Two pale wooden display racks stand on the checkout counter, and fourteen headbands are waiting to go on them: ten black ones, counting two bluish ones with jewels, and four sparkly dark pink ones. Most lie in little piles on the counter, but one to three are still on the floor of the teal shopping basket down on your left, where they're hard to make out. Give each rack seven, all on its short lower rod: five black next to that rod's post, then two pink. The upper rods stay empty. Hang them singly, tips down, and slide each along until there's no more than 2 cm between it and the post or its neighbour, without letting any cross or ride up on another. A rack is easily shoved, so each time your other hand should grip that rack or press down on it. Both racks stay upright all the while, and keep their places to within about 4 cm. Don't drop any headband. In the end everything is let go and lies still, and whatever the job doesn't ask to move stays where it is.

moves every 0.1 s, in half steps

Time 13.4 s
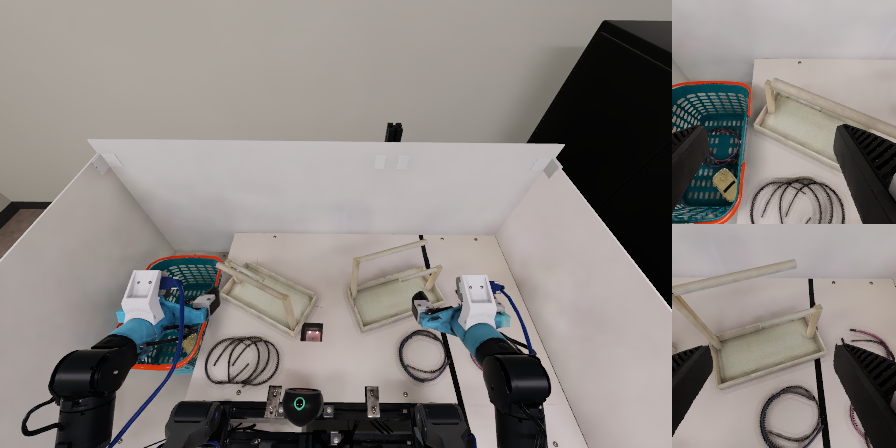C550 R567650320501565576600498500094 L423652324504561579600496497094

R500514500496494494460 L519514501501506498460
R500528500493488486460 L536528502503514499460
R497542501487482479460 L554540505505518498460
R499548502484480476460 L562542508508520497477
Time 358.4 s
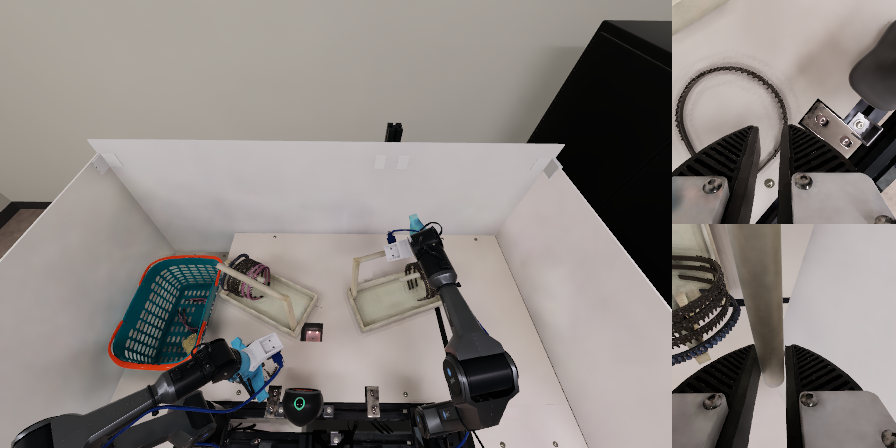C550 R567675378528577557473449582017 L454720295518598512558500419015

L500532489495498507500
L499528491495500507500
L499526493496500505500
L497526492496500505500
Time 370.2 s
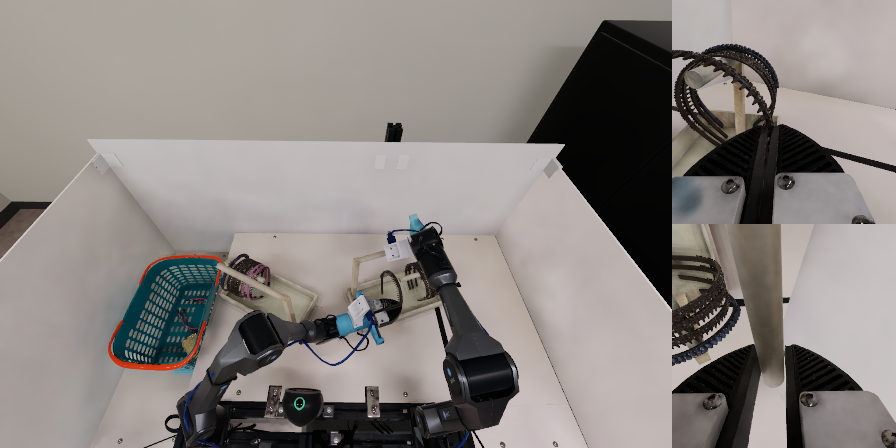C550 R567675378528577557473449582017 L555709338596500530530490405002

hold
hold
hold
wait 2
L504500502501492503500
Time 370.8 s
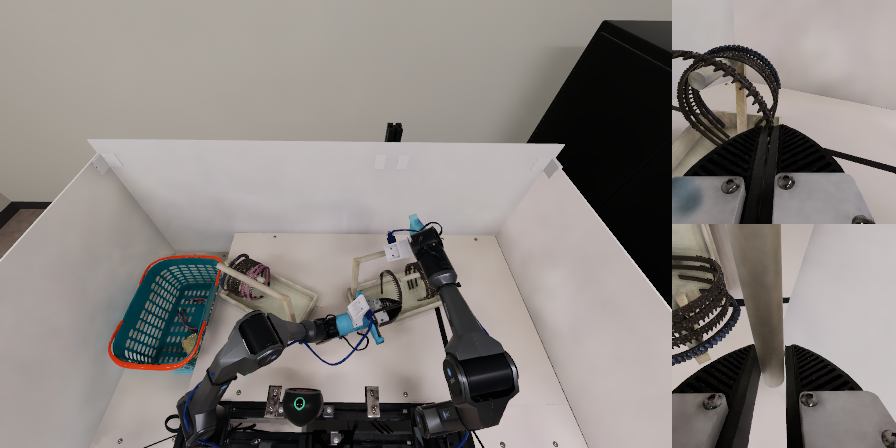C550 R567675378528577557473449582017 L554708339595500531531490405002

L507498503500484504500
L523498507501486503500
L538500507501494503500
L553504513503506499500
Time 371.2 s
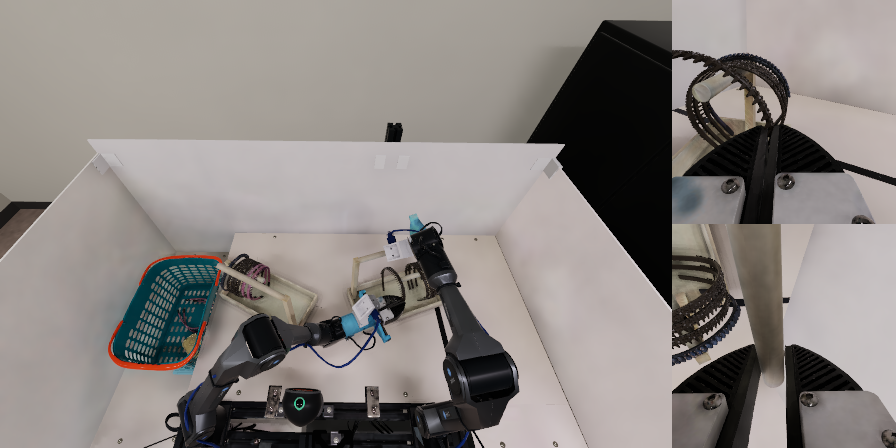C550 R567675378528577557473449582017 L558707341593498537537492407002

L559516515503512499500
L542520508501512503500
L537518504498512504500
L536512506499512502500
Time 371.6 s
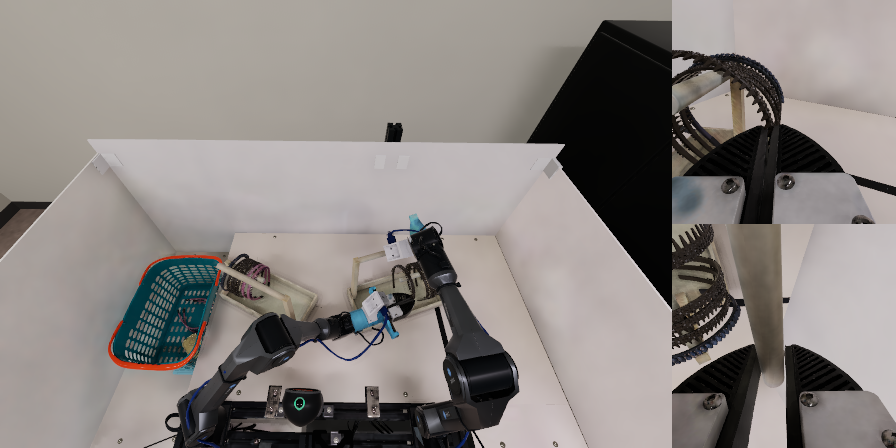C550 R567675378528577557473449582017 L566708343595495531531493405002

L530508506499510502500
L526512504499508502500
L523516503498506504500
L521516502498506504500
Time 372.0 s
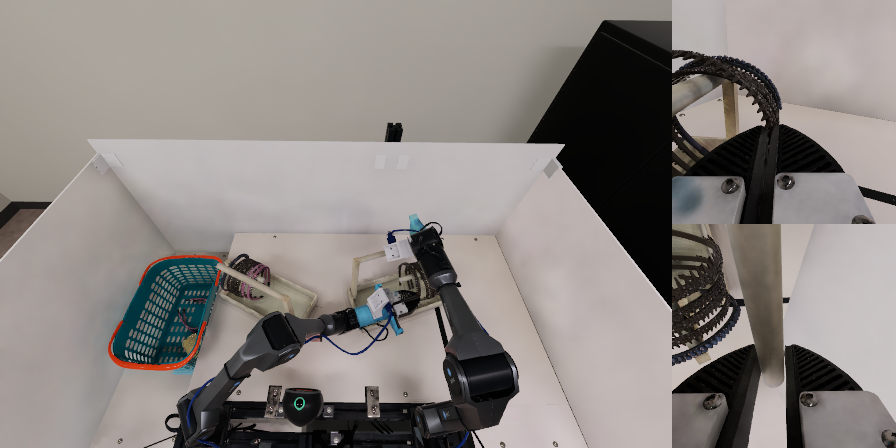C550 R567675378528577557473449582017 L570708345596494528528493404002

L517516500498504504500
L516516502
L514514502
L514512502
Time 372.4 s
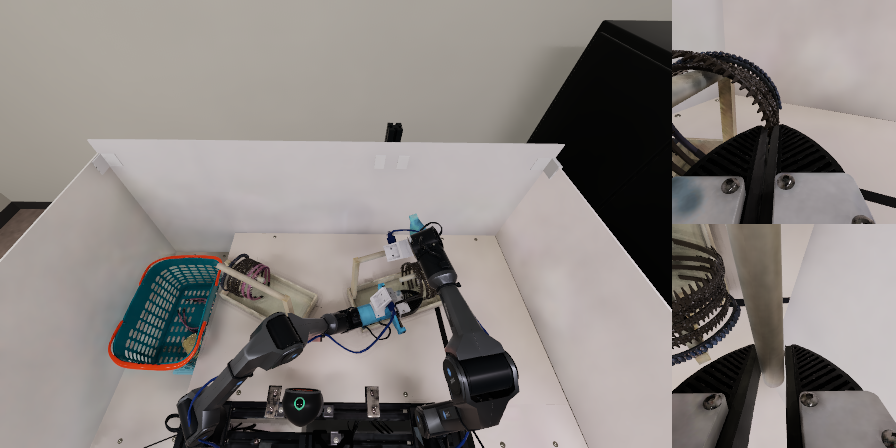C550 R567675378528577557473449582017 L573710346596493527527492404002

L516512502498502506500
L511512500498502506500
L507510499498502506500
L503510497500502504515
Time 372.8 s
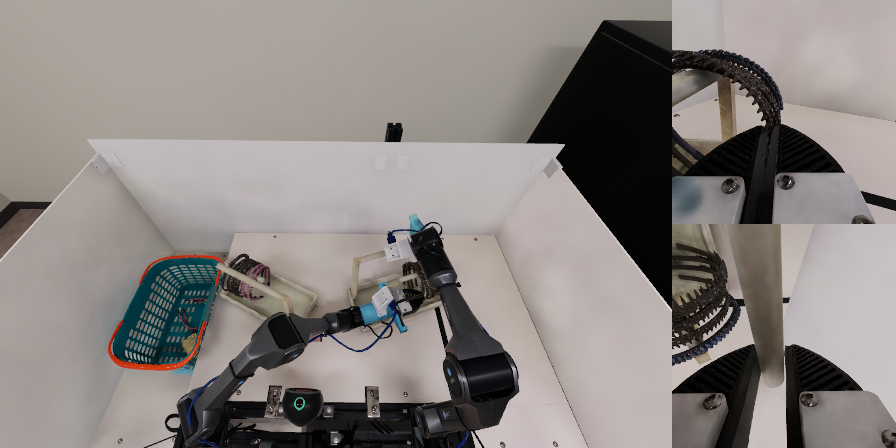C550 R567675378528577557473449582017 L574710347596493527527492404003

L503510497500502504515
L502510496498502504510
L502510496
L502508496
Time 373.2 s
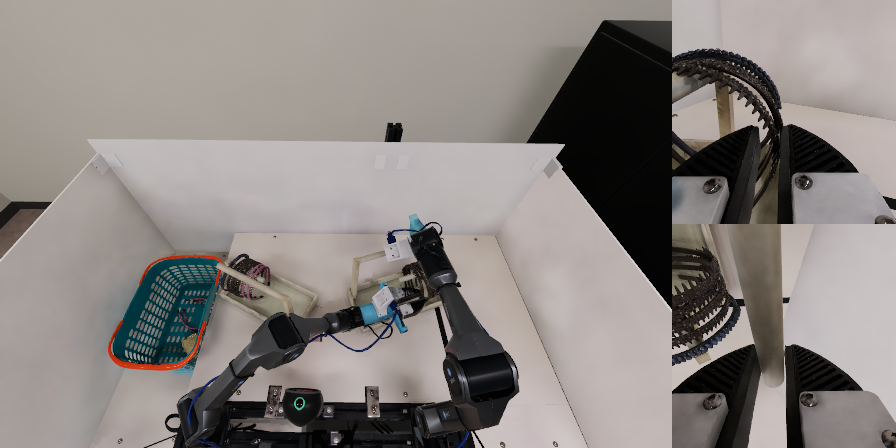C550 R567675378528577557473449582017 L574710346596494526526493404015

L501508498
L500504500
hold
hold
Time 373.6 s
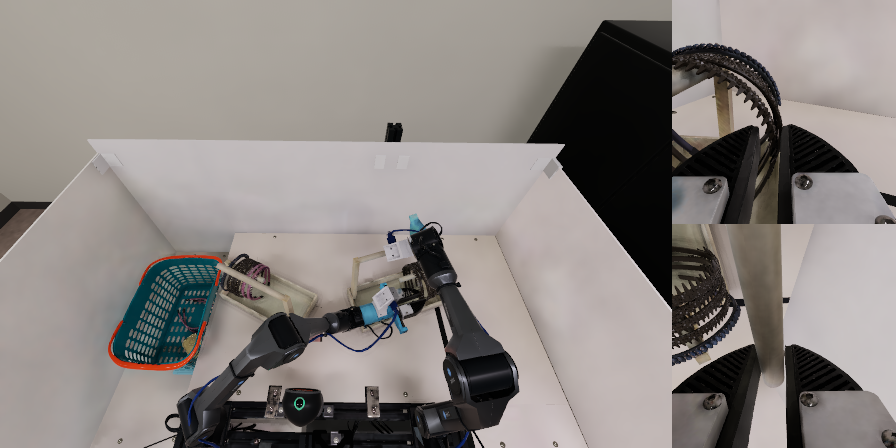C550 R567675378528577557473449582017 L574711346596495526526492404015

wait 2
L483500495
L464500487
L449498481
L445486482
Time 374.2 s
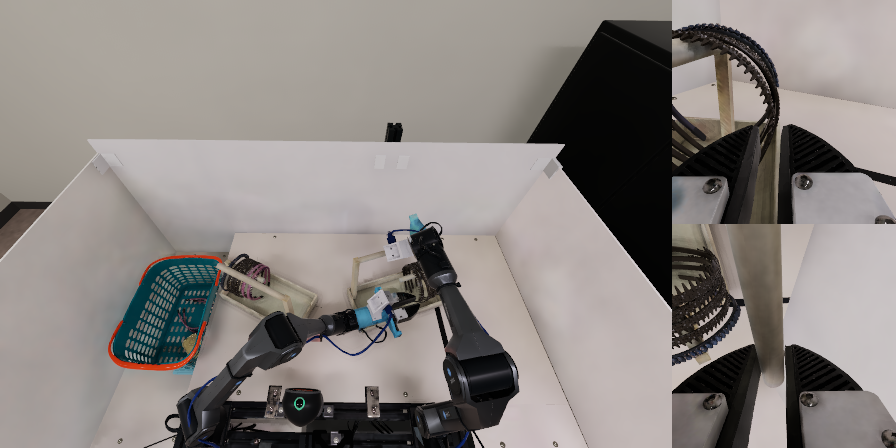C550 R567675378528577557473449582017 L569714343597499526526491404015

L442462472502500494500
L440444461500498496500
L432418455494492498500
L424398454491488501500
